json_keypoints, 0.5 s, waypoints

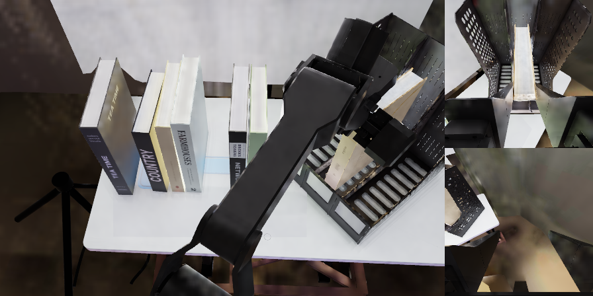R 358 -255 288, 76 -1 -64, -2 -100 -1, 86. L 543 214 238, 65 -21 -73, -31 -95 0, 27. Camera 106 180 736, 44 33 -84, 56 -83 -3
{"right": {"points": [266.2, -254.4, 365.4, 359.0, -202.3, 288.7, 356.9, -308.2, 287.3]}, "left": {"points": [465.2, 239.5, 325.0, 536.2, 191.9, 237.6, 550.7, 236.5, 237.7]}}

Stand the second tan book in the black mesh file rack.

{"right": {"points": [265.9, -254.8, 365.6, 358.8, -202.7, 289.0, 356.5, -308.7, 287.6]}, "left": {"points": [466.9, 239.0, 315.1, 542.1, 204.1, 227.8, 548.4, 223.1, 227.9]}}
